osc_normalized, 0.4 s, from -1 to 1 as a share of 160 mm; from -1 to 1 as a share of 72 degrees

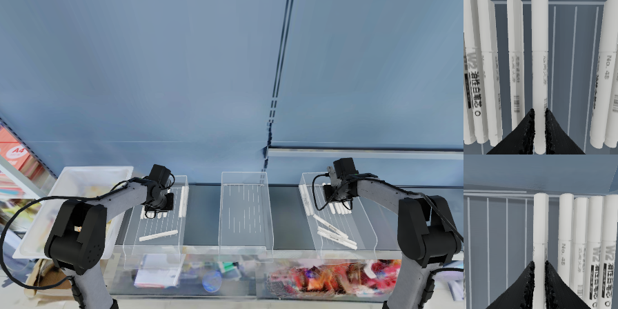R 446 -348 28, 35 1 -94, 5 -100 0, 12. L 391 314 28, 26 1 -97, 6 -100 1, 12. Camera -67 38 890, 65 1 -76, 1 -100 -1

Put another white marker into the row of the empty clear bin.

[0.002, 0.000, 0.002, 0.000, 0.002, -0.001, 0.47, 0.002, -0.005, -0.001, -0.001, -0.001, -0.004, 0.47]
